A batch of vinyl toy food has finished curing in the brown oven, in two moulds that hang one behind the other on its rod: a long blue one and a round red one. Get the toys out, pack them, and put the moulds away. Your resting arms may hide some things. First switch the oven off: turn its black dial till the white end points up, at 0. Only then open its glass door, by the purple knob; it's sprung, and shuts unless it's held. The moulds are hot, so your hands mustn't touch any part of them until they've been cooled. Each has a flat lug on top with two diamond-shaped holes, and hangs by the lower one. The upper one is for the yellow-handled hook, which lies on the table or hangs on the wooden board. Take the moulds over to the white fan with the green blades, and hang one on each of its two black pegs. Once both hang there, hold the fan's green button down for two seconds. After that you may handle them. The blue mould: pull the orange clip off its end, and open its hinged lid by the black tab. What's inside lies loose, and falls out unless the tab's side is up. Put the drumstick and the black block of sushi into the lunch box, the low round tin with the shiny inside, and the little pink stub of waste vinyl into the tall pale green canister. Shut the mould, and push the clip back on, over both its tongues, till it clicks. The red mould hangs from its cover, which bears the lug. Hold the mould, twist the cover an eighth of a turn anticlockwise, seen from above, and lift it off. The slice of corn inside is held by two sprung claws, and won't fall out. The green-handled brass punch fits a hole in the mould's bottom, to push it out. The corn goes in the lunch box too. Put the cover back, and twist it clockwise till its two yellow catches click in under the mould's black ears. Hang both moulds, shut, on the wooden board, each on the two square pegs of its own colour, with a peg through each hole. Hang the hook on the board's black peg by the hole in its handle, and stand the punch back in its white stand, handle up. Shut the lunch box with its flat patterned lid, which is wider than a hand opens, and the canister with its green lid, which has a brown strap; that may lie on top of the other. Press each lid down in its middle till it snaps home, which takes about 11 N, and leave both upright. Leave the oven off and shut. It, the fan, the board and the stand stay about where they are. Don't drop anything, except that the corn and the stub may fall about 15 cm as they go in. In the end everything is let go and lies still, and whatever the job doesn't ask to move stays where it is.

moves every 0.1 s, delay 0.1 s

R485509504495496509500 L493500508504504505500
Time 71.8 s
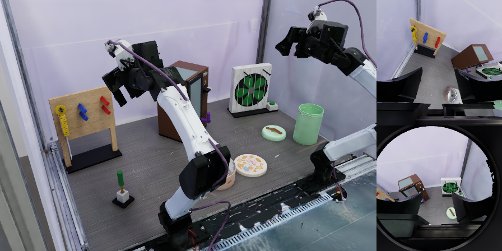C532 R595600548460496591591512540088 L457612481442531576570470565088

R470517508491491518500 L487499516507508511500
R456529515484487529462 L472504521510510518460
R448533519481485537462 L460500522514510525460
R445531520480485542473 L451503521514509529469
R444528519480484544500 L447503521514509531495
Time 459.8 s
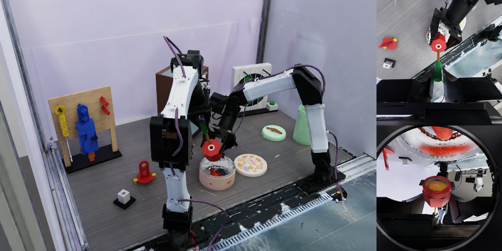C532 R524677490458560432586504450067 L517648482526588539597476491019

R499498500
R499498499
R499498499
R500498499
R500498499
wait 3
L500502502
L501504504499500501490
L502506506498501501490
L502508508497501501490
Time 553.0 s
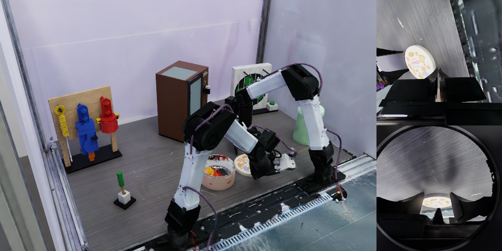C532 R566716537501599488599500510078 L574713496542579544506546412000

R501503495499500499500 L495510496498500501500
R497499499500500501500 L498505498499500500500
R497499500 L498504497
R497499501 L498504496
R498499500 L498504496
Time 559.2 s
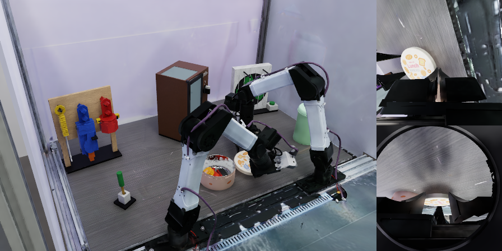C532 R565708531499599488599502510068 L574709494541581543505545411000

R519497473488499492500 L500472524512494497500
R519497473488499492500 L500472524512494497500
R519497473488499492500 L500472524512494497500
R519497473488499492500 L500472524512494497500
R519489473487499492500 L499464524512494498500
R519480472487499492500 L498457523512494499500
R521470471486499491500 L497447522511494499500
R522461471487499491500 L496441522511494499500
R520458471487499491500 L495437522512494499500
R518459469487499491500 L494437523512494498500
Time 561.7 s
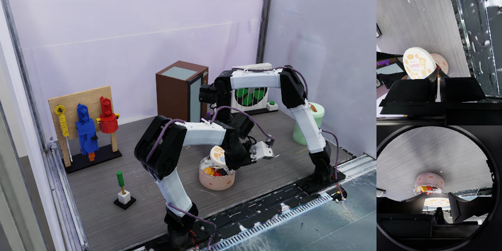C532 R538692519499599485599503511068 L548691482543580543506545411000

R493503474491500493500 L481490510510499502500
R495503476491500493500 L483490512510498501500
R494504476491500493500 L482490512510498501500
R496505476491500494500 L485490512509498501500
R499506477491499494500 L488489513510497501500
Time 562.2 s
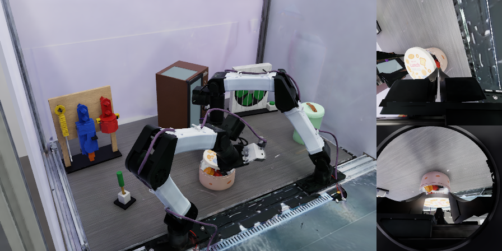C532 R532692516500599485599502511068 L541690479543579544506546411000

R500507478491498494500 L490488515510497501500
R500506479491498494500 L490489516510496502500
R503505482492498495500 L493487518511496502500
R506504484492498495500 L496486519511496502500
R508502486493499496500 L498485520512496502500
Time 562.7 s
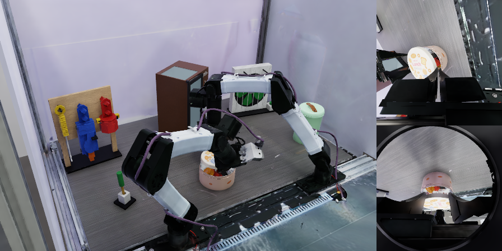C532 R531694515501599484599501511068 L540689478544578545507546412000

R508502485493499495500 L497485520511496502500
R507502485493499495500 L497485520511496502500
R507502485493499496500 L497485519511496502500
R507502485493499496500 L497485519511496502500
R507502485493499495500 L497485519511496502500
R507502485493499496500 L497485519511496502500
R507502485493499496500 L497485519511496502500
R507502485493499496500 L497485519511496502500
R507502485493499496500 L497485519511496502500
R507502485493499496500 L497485519511496502500
R507502485493499496500 L497485519511496502500
R507502485493499496500 L497485519511496502500
R506503489493499496500 L498487522511497501500
R504504494494498497500 L498490524512498501500
R503506497494498497500 L498491527512498501500
R502509500494498497500 L498493530512498501500
R500512502494498497500 L496497531511498501500
R500514502494498497500 L496500530511498501500
R502518498493498496500 L496502527510498501500
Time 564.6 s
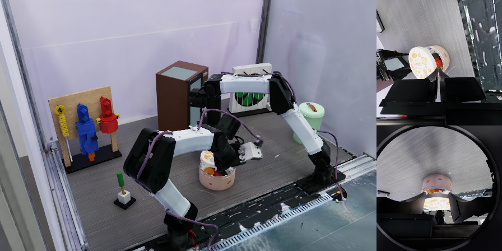C532 R530695518501599484599500510068 L539690481544577546507548413000

R505521494493498495500 L496502525510497501500
R505519490493498496500 L497501522510497501500
R505518488493498497500 L498502519510497501500
R506518487493498496500 L499501518510497501500
R507517487493498496500 L499501518510497502500
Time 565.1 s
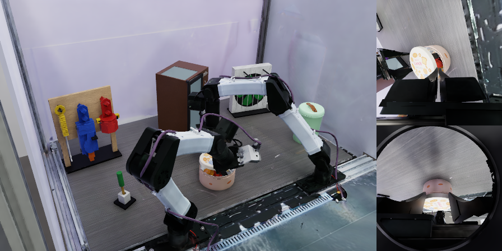C532 R530700519502599484599500510068 L539694483543577547508549413000

R508514486493498496500 L498501517509497502500
R509513486493498495500 L497502515508497503500
R508508486493498496500 L498496516508497502500
R507503486493498496500 L498491516509497502500
R507502486493498496500 L499488517509497502500
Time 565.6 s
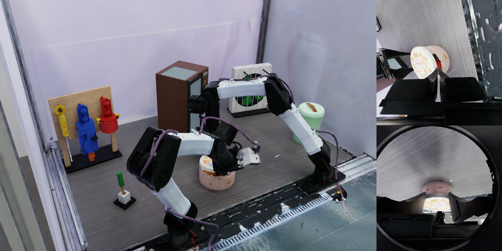C532 R530703519502599484599500510068 L539696483544577547507549413000

R507501486493498496500 L499488517509497502500
R507501486493498496500 L499488517509497502500
R507501486493498496500 L499488517509497502500
R507501486493498496500 L499487516509497502500
R507501486493498496500 L499487516509497501500
R507501486493498496500 L499488516509497501500
R507501486493498496500 L499488516509497501500
R507501486493498496500 L499488515509497501500
R507501486493498496500 L499488515509497501500
R507501486493498496500 L499488515508497501500
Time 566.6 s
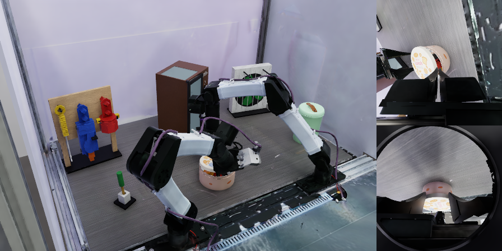C532 R530703519502599484599500510068 L539696483543577548507550413000

R507501486493498496500 L499488515508497501500
R507501486493498496500 L499488515508497500500
R507501486493498496500 L499488515508497500500
R506501488494498496500 L499489514507497501500
R506502489495499497500 L499490513507497501500
R505502494496499497500 L499494509505498501500
R503503498498499498500 L499497505503499501500
R502504503500499499500 L499500501500499501500
R501504508502500499500 L499504496498500501500
R500505512503500500500 L500507492496501501500
R498506517505500501500 L500510488494501502500
R498506520505500501500 L500510485494501502500
R497506523506501501500 L500511482494501502500
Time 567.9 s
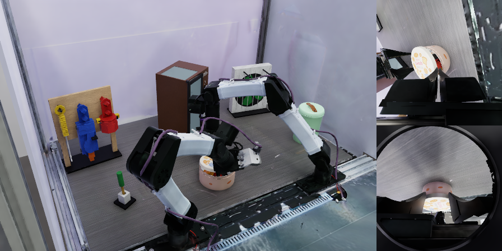C532 R530703519502599484599500511068 L539696483543577548507550414000

R497506525506501501500 L499511480494501502500
R497506527506501501500 L498511479493501501500
R496507526506501501500 L497511480493500500500
R496508526506501501500 L497514480492500500500
R496508526507501501500 L497516480491501501500
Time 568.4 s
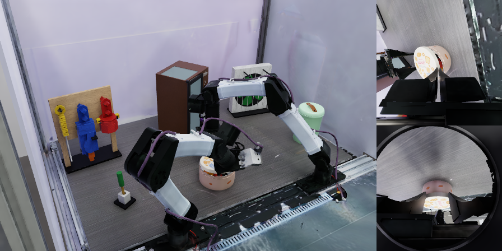C532 R530702519502598482599500512067 L539694483542575551507553415000

R497508526507501501500 L497518480490501501500
R496508525507501501500 L497517480490501501500
R496509525507502501500 L497517480490501501500
R497508524507502501500 L497516481491502501500
R498507518507501500500 L498512485492502501500
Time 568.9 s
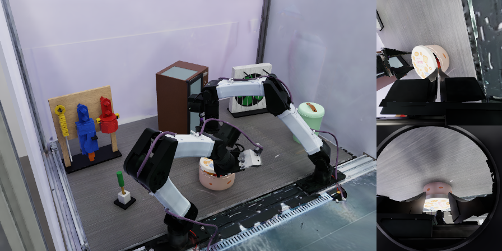C532 R529702521501598482599501512067 L539695481541576550507552415000

R497503511505500501500 L500506490495502500500
R496501504504499501500 L502502495
R497500501 L502500498
R498500499
L501498502
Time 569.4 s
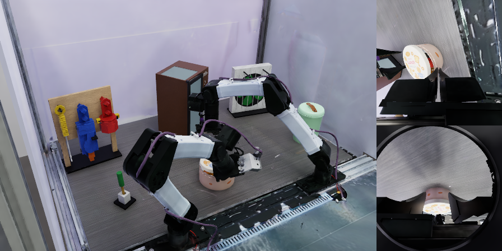C532 R529704526501599488599500510067 L538699477541580543505545411000

L500499502
L500499502
L500499502
L500499502
L500499502
L500499502
L500499502
L500499502
hold
L501499501
L501499501
L501499501
R500499489498500500500 L500491501502498501500
R500498479497501500500 L499483499502497501500
R501496474496501500500 L498474497501497501500
R502495472496502500500 L498466496500498501500
R502490477498502501500 L499462497500498500500
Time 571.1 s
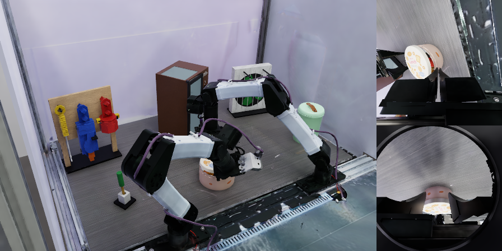C532 R529706522503599486599499512067 L539696476541580544505547412000

R501485482500503503500 L499466496500498500500
R501484486501503503500 L498475497500498500500
R501486488502502503500 L499482499501498500500
R502489489502502503500 L497495497499498501500
R504492489 L495505494497499502500
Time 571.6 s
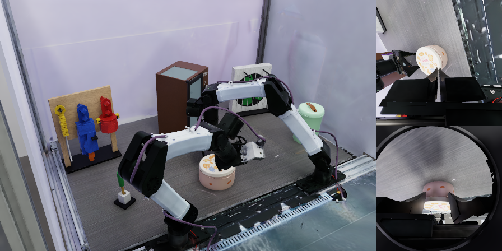C532 R529704516502599486599499511067 L540686476543578546505548413000

R504492489 L495505494497498502500
R503490489 L496505495497498502500
R502490496 L496505495497498502500
R501490504 L496505495497499502500
R504486509500501500500 L496505495497499502500
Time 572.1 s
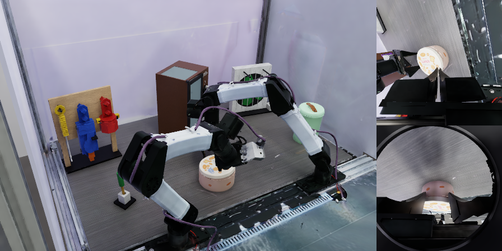C532 R529704514502599486599499511067 L540686476543578546505548413000

R507483513500500499500 L496505495497499502500
R509468513 L496504496497499502500
R513460514501499498500 L497503497
R523467515505494499500 L498502498
R531478515509488499500
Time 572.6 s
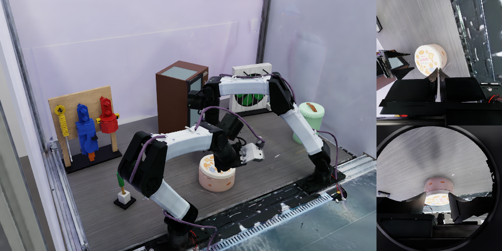C532 R528695517499599488599503512067 L539687475542580544505546411000

R552486518514481501500
R564480522520476505500
R570469525522473510500 L497492505497492499500
R568461527524472514500 L493484509493484499500
R566463526524471513500 L491475511487475497500
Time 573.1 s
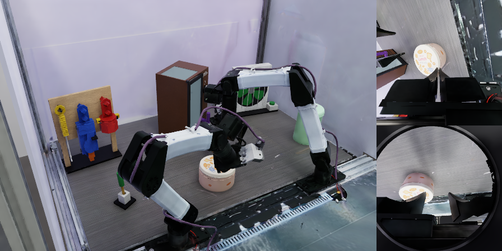C532 R549689520499600500594501534067 L538687474540581543507544410000

R568469524523471510500 L491466512483468495500
R566474520520471509500 L490467513480465494500
R562475517519472510500 L490472512478464495500
R554476515517477509500 L490482516479464495500
R545476514515482508500 L491490519481464495500
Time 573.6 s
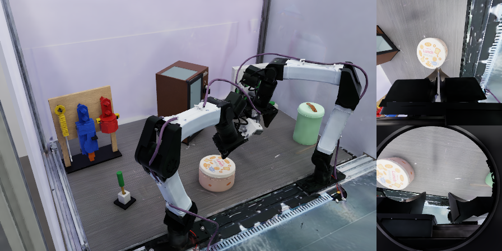C532 R576675525480596519579504562067 L537676481529587539541525412000

R528483512511490505500 L491501524483463495500
R518491510507496502500 L492508530485463495500
R510501505503498500500 L492517535486463496500
R506505503 L492523538487464497500
R504505502 L494526531488469498500
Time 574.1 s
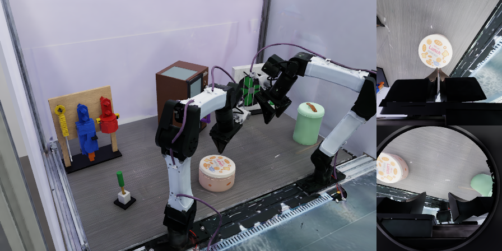C532 R585667528471591529572501569067 L535680492516594530576508436000

R503505501 L495525523488475499500
R503505501 L497517513492484499500
R503505501 L497509508495492500500
R502503501 L498501505498496499500
R499501502 L498497504
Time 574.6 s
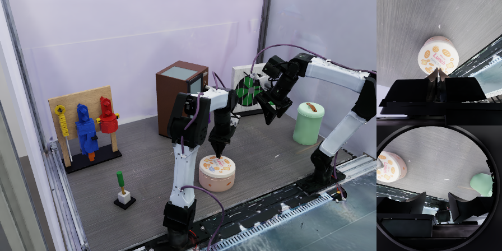C532 R586668528472592528572501569067 L533690498508598520589501455000

R497500502 L498496505
R497500502 L498495505
R498500501 L498495505
L498495505
L498497503
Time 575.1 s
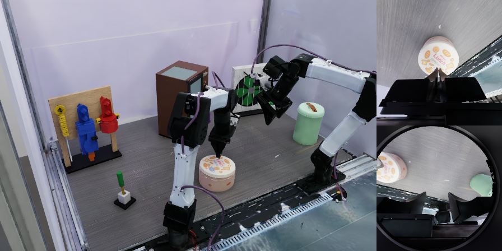C532 R586668529471591529572501569067 L533690499508598520590501456000

hold
hold
hold
hold
hold
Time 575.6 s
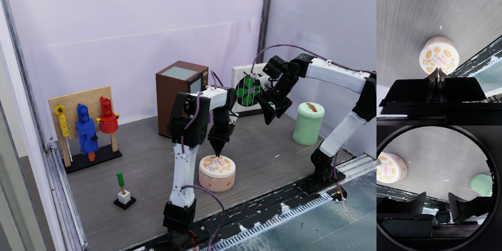C532 R586668529471591529572501569067 L533689499509598519590500457000

hold
L499505498
L497511496502501500500
L496517492
L494522489
L494513490
L496503494504501499500
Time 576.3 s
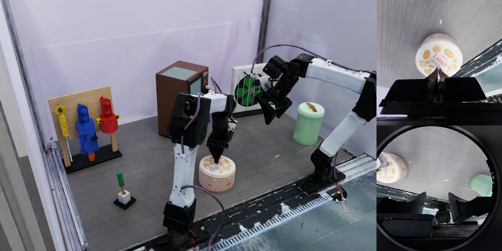C532 R586668529471591529572501569067 L531696496508598516590500457000

L499495501505501498500
L501493505504500499500
L500494504503500499500
L500494504503500499500
L500494504503500499500
L501494504503500499500
L501494503503501499500
L501495503503501499500
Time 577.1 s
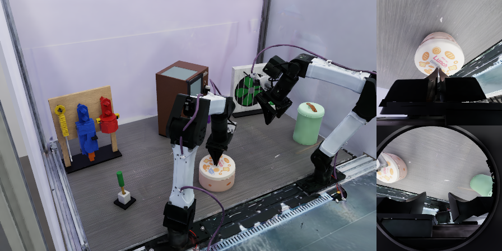C532 R586668529471591529572501569067 L531696495508598517590500457000

L500495503
L500496503
L500496502
L501497502
hold
hold
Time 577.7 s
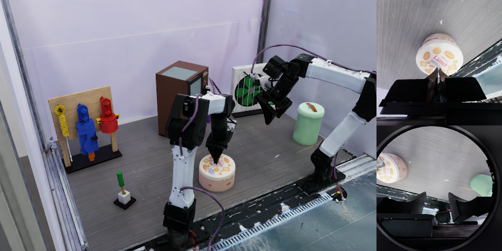C532 R586668529471591529572501569067 L531695496509598519590500457000

hold
L500502499
L500502499
L500502499
L500502499
L500502499
L500502499
hold
L500502499
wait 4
L499503498
L499505498
L498510496498500501500
L497515494496500502500
L496519490494500503500
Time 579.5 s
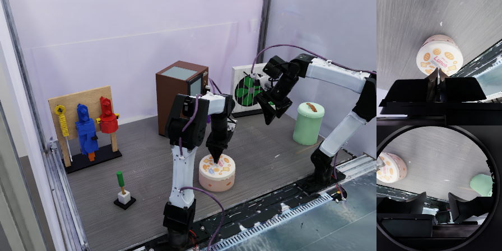C532 R586668529471591529572501569067 L531695497510597520590500456000

L495522488492500504500
L493525485491500504500
L492526483490500505500
L491529480488500506500
L489533476486500507500
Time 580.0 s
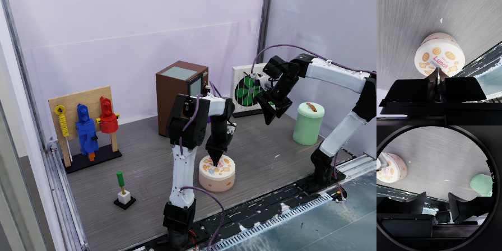C532 R586668529471591529572501569067 L531698496509598518590500456000

L488534474485500507500
L488534474485500507500
L488534474485500507500
L488534474485500507500
L488534474485500507500
L488534474485500507500
L489533475486500507500
L489531476486500506500
L491527480489500505500
L493523485491500504500
L495518489494500503500
L497513494497500502500
L498511496498500501500
L499510498
L499510497
L499510497
L499510497
L499510497
L499510497
L499510497
L499510497
L499510497
L497504493496500502500
L495497488494500503500
L494484487494500503500
L494471487494500503500
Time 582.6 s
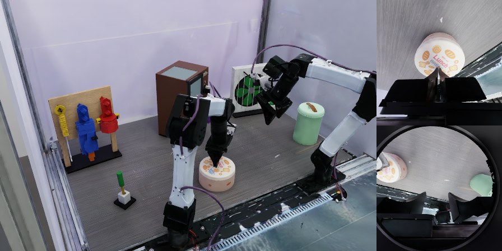C532 R586668529471591529572501569067 L531698495508598518590500456000

L495459490496500501500
L495454493
L485460483496502500500
L475465473495503500500
L459470463494503500540
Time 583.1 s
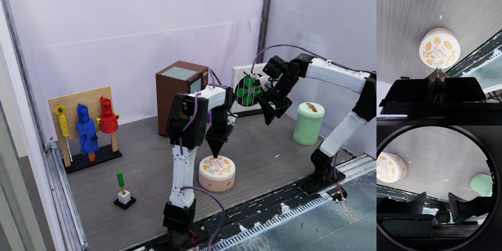C532 R586668529471591529572501569067 L529686494508599515590500455000

L450472458495503500540
L452473465498502500540
L458476472500502500540
L474482485502501500540
L485488493502500500533
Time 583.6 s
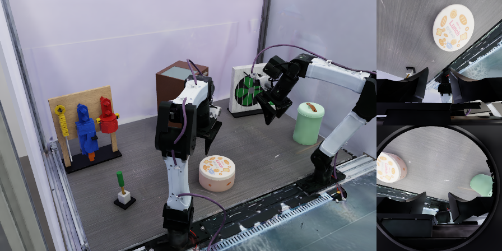C532 R586668529471591529572501569067 L513674486508598518590500456065

L493494495500500500511
L497497496499500500505
L497497495
L498497495
L498497495
L498497495
L498497496
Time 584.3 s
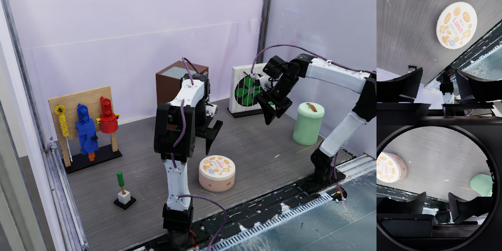C532 R586668529471591529572501569067 L511673485508598520590501456086

L498497497
L499497499
L500497500
L501498501
L501498502
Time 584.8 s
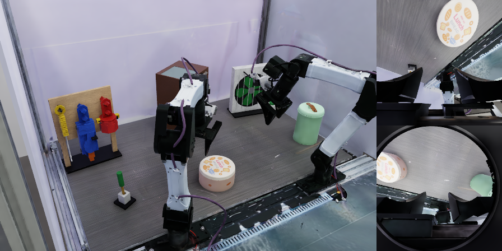C532 R586668529471591529572501569067 L510672484508598519590501457086

hold
hold
hold
hold
hold
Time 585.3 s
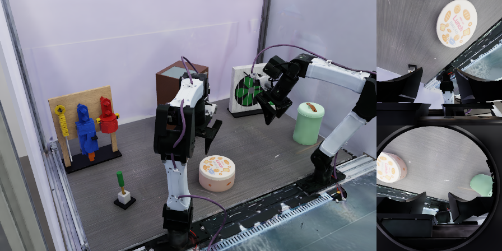C532 R586668529471591529572501569067 L510672485508598519590501456086

hold
hold
hold
hold
hold
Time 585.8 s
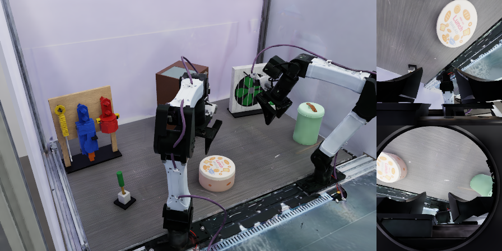C532 R586668529471591529572501569067 L510672485508598519590501456086

hold
hold
hold
hold
hold
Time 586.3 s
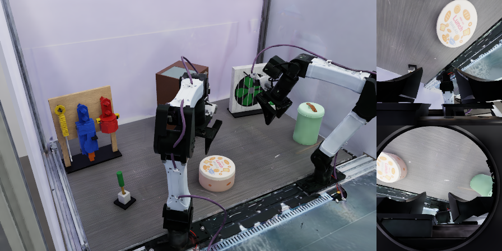C532 R586668529471591529572501569067 L510672485508598519590501456086

done
